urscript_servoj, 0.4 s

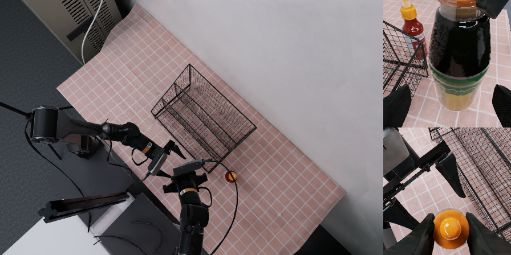R joints 35 65 -53 19 49 -33, 201 -76 236, 27 51 -81, 87 -49 -1, 30. L joints -43 89 -35 66 -36 -45, 199 -43 152, 18 -85 -49, -98 -21 0, 80. Camera 195 -129 1066, 16 16 -97, 70 -71 0
servoj([0.6089, 1.1359, -0.9273, 0.3302, 0.8523, -0.5685]) # right
rq_move(180) # right
servoj([-0.7471, 1.5454, -0.6159, 1.1533, -0.6324, -0.7895]) # left
rq_move(50) # left

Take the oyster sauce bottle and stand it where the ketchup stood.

servoj([0.6806, 1.1786, -0.9688, 0.3259, 0.8168, -0.5731]) # right
rq_move(214) # right
servoj([-0.7460, 1.5447, -0.6156, 1.1550, -0.6324, -0.7894]) # left
rq_move(51) # left
